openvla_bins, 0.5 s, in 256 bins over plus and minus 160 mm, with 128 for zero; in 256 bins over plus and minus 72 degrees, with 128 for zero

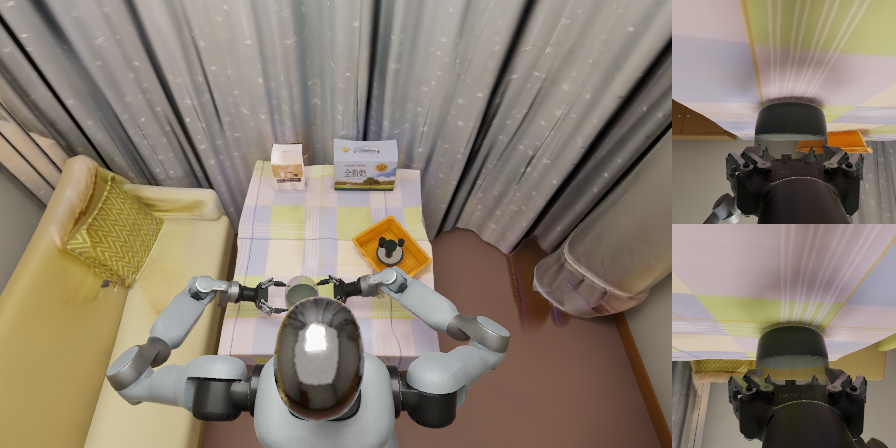R -75 263 1446, -91 26 33, 4 84 -54, 89. L -167 265 1441, 93 15 34, -6 -84 54, 90. Camera 1425, -1 -54 -84

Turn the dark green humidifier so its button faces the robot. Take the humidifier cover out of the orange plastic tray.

132 126 131 128 129 128 255 120 128 130 128 127 128 255
